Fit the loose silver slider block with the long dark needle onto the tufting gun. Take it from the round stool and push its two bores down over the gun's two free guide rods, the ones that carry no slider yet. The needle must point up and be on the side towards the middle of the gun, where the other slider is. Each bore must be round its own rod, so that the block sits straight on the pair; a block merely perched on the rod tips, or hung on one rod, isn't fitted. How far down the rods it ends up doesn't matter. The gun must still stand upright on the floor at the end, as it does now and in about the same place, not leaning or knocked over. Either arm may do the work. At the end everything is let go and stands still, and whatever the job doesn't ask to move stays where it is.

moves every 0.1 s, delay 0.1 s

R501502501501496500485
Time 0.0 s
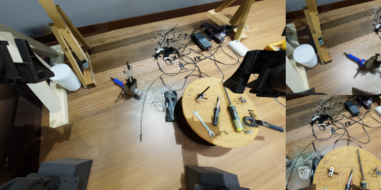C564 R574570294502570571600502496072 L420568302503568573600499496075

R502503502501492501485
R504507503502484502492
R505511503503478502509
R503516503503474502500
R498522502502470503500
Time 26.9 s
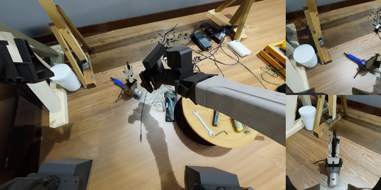C564 R502602317429552547556500583057 L420567302503568573600499496075

R501488495
R501488498
R500490500
R500495501
hold
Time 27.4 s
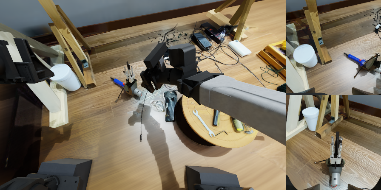C564 R503599316427551546553500584057 L420567302503568573600499496075

hold
R500499502
R499499503
R499499503
R499499503
R500499502
R499499502
R499499502
R500499502
R499499502
R499499502
R500499502
R500499502
R499499502
R500499502
R500499502
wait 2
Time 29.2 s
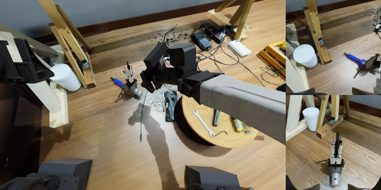C564 R503599316427551546553500585057 L420567302503568573600499496075

hold
hold
hold
hold
hold
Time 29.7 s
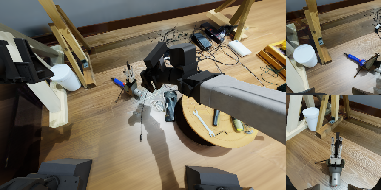C564 R503599316427551546553500585057 L420567302503568573600499496075

hold
hold
hold
hold
hold
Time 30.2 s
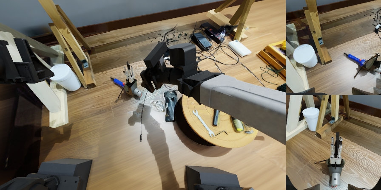C564 R503599316427551546553500585057 L420567302503568573600499496075

done
